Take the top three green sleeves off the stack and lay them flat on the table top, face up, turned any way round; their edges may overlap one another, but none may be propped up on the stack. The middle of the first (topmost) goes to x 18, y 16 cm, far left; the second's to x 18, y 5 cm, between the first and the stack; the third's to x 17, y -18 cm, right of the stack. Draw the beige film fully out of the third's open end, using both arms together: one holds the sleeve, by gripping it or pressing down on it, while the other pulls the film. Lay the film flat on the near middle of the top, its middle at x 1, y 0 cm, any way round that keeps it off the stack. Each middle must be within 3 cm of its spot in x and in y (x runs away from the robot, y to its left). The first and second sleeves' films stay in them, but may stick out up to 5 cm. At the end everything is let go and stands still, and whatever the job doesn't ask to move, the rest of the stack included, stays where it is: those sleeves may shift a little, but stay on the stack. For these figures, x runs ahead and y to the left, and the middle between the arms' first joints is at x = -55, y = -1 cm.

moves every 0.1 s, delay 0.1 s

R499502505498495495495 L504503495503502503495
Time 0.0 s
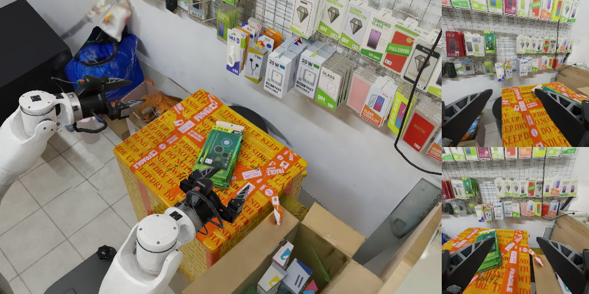C552 R508699380558526577580501440083e430723279 L444696450582523553554499416083e341725376

R497504511495490489495 L507506490507504506495
R497507512493488487492 L509508487508506508492
R497507513494487487495 L509510486508506508494
R498507513494487487492 L509509487508505508492
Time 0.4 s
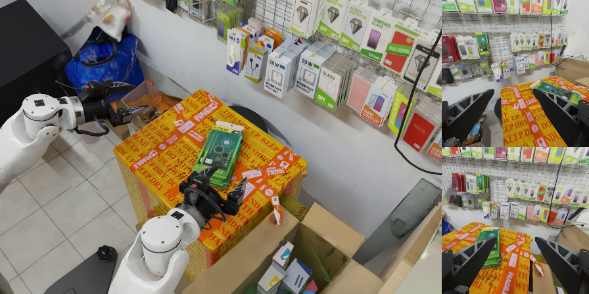C552 R507701385549522584587483454075e437720272 L447698445583525550548513413074e337724379

R498508513494488487494 L509509487508505508494
R497507512494488487492 L509509488508505508492
R497508512494488487494 L509510488508505508495
R498508512494488487492 L509510487508506508492
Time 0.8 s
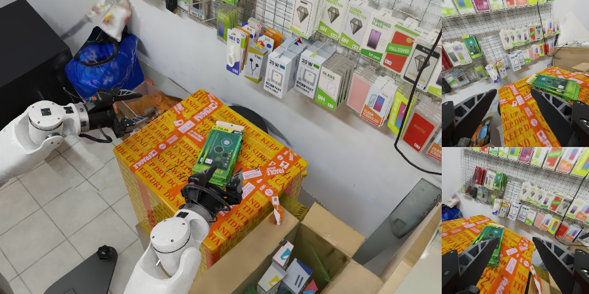C552 R505703390537521590589463472066e445714268 L451702440583529547540528413064e334722384

R498508512494488487494 L509510487508506508494e493491517
R498508511494487487492 L509510488508505508492
R498508511494487487494 L509510488508505508495
R499508510494488487492 L509511488508505508492
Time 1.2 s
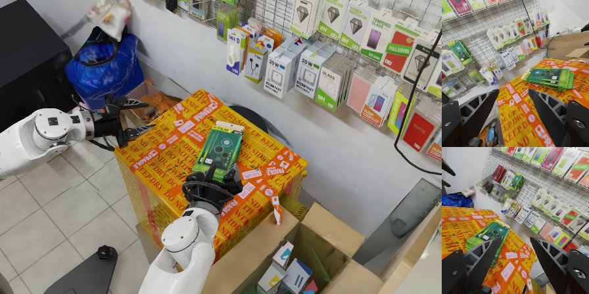C552 R504707395524523594583445492056e452709267 L455706435583533544529542414055e332719390

R499508511494488487494 L509511488508505508494
R499508511494488487492 L509511488508505508492
R499507510494488487495 L508511488508505508495
R499507510494488487492 L508512488508505508492
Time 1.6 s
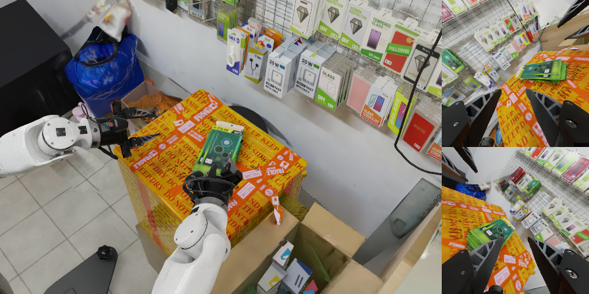C552 R503710399513527595573432509048e457705270 L458710430583536543519553417047e333716395

R499508510495488487494 L509512488508505508494
R499508510495488487492 L509512488508505508492
R499509510494488487494 L508512489508505508494
R498508511494488487492 L508512489508505508492
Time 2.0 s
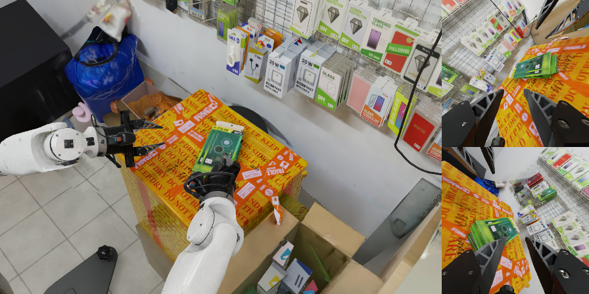C552 R502714403500535594553420529037e462700275 L462715424582541541505565424036e335712400

R498507511495488487494 L508512489508505508495
R498507511495488488492 L508513489509505508492
R498508510494488488494 L508513489509505508494
R498508510495488488500 L508513489508505509500
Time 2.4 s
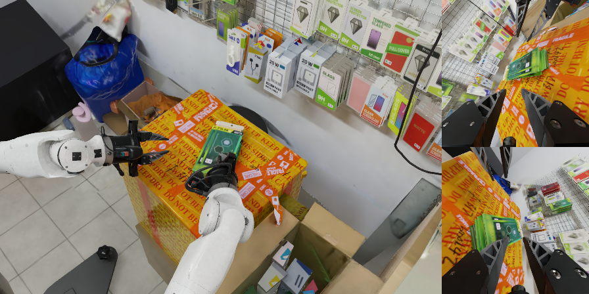C552 R501717407491543590531416543028e465696282 L465720419580545540492574433027e339709404

R498508510495489488500 L508512489509506509500
R499510510495490489500 L508513489510506509500e512495505
R498508509496490490500 L507514490509505509500e512497502
R499505506497494494500 L505509492504503505500
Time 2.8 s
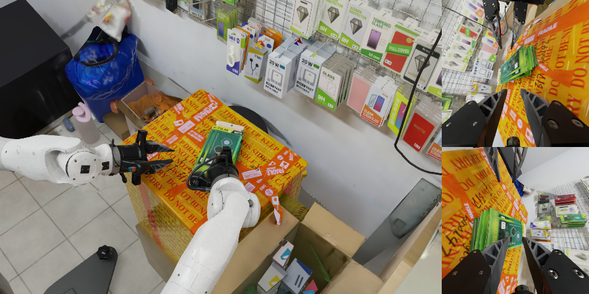C552 R500721410485551585510416553027e467693288 L469725414577550540477580444026e343706406

R499503505498495495500 L504506495504502504500
R498505505498494494500 L505507495505503504500
R499505505498495495500 L505507493505503504500
R499504504498496496500 L504506495504502504500
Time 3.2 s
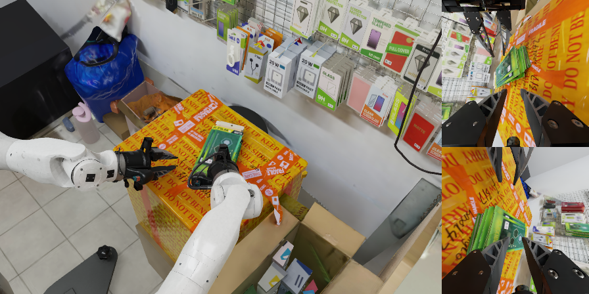C552 R500723412483555582500417556027e468691292 L470728412576551540471582451026e346705407

R499501503499498497500 L503504496502501502500e504505495
R499502504499497496500 L501501500e500508492
R498504505498495495500 L499502499
R498505506497493494500
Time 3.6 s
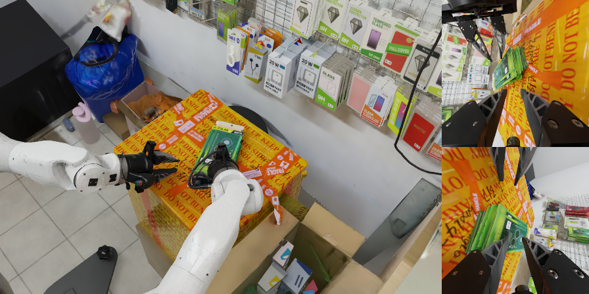C552 R500725413482558579492419558027e468689295 L471728412575552541469582452026e347706406

R499504505498495495500
R500501503499498498500
Le500505495
Le500505495
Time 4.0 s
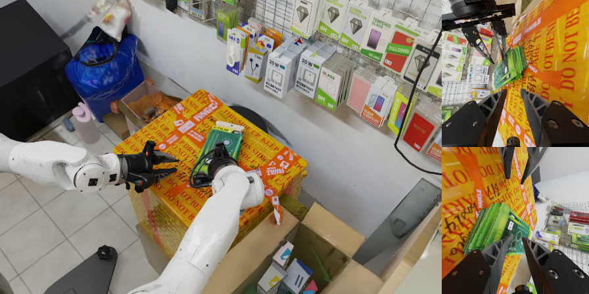C552 R500726414481560577486420559027e468688298 L471728412575552541469582453026e347706406

R498500501
R498500501
hold
hold
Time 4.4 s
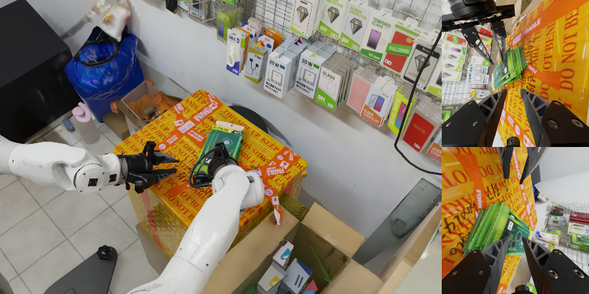C552 R500726414481560577486420559027e468688298 L471729411575552540469582452026e347707405

hold
hold
hold
R500502500
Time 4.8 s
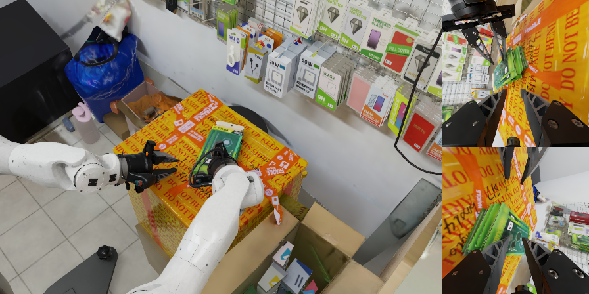C552 R499726414481560577486420559027e468688298 L471728411575552540469582452026e347707405

R501504500
R501505499
R501505499
R501505499
R500505499
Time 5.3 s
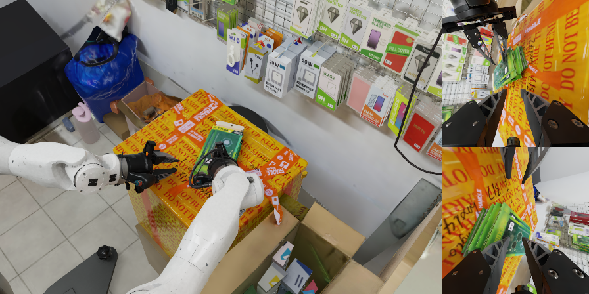C552 R500727414481560577486420559027e468688298 L471728411575552540469582452026e347707405

R500505499
R500505500
R500505500e503496497
R500505499e503496497
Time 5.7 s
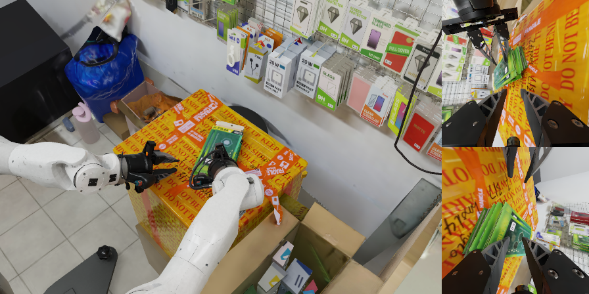C552 R498728415480560578486420558027e468688298 L471728411575552540469582452026e347707405

R504504497
R504504498
R500500500500500500500
R500500500
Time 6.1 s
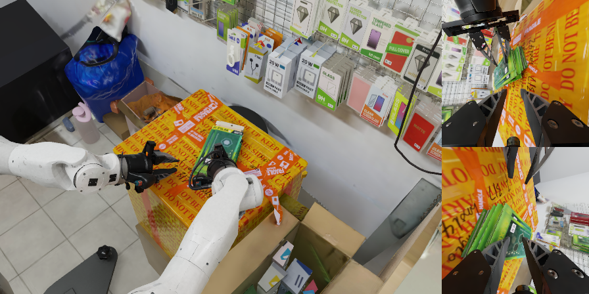C552 R499728415480560578486420558027e468687298 L471728411575552540469582452026e347707405

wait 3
R513498491 L501501501
R525496482 L502501501
R524496485 L501501502
R520497489500502500500 L502501502
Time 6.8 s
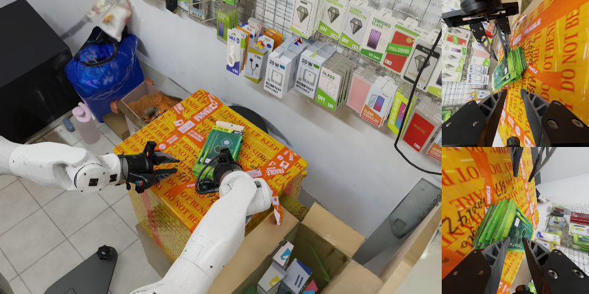C552 R505728410480560577486420559027e469686297 L471729411575552540469582452026e347708404

R518498490500502499500 L502501503e501508492
R518502491 L503501503e501509490
R513506494 L501503502
R501505499e502495499 L502502503
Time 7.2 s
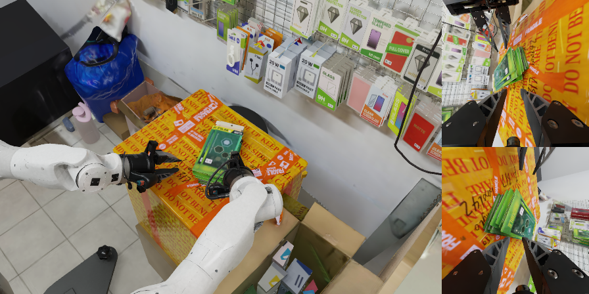C552 R510728407482560578486420559027e470684297 L472729412576552540469582452026e348710402

R492502503e503496495 L502502503
R482501506 L502502503e501507491
R476500509 L502501503e501509489
R481502506 L501503501
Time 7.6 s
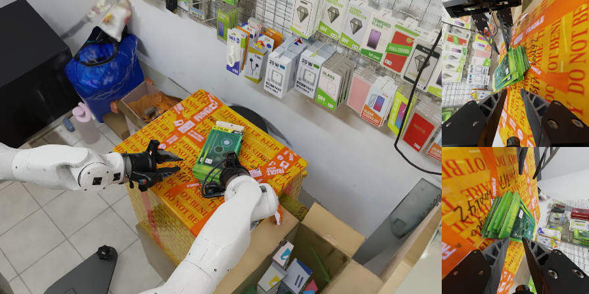C552 R504728410482560578486420559027e470684295 L473729412576552540469582452026e348711400

R485502504 L501502502
R486502504 L501501502
R484502505 L501501503
R492502502 L501501502e501508490
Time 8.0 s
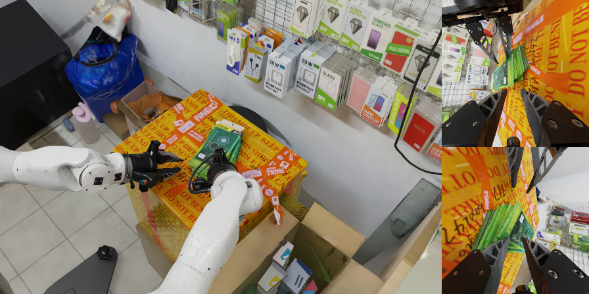C552 R498728413482560578486420558027e470686294 L473730413575552540469582452026e349713398

R497502500 L502501502e501509487
R498502500 L501503501
R499498499 L501502503
R502496498 L501501502
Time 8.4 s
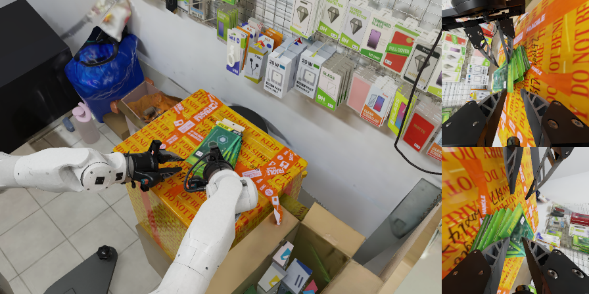C552 R496728413481560578486420559027e470686294 L474730413575552540469582452026e349715395

R505494498
R506492498 L501500502e501507490
R506492498e504492498 L501500502e502508488
R506492498e504491498 L500503500
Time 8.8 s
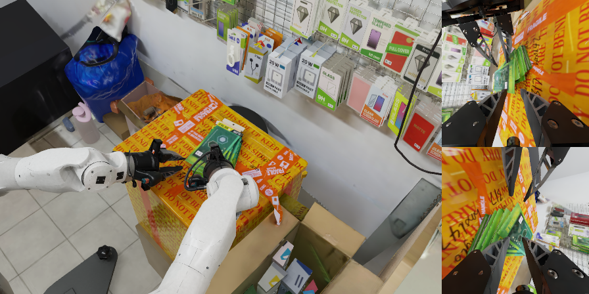C552 R497726413481560577486420559027e470685294 L475730414576552540469582453026e350715394

R505496498
R504499499 L500500502
R503501499
R502500499
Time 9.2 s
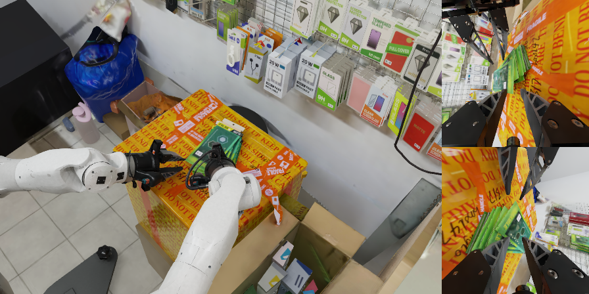C552 R498725413482561577486420559027e471684293 L475730414575552540469582452026e350716393

hold
hold
hold
hold
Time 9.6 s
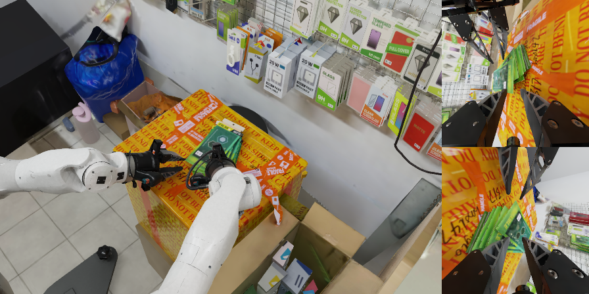C552 R498725412482561578486420559027e471683293 L475730414575552540469582452026e351716393

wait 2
R508495497 L508505511501501500500
R516489494 L517509521502502499500
R520486493 L518506522
R520487493 L515502514
R517489494 L508494506502499498500
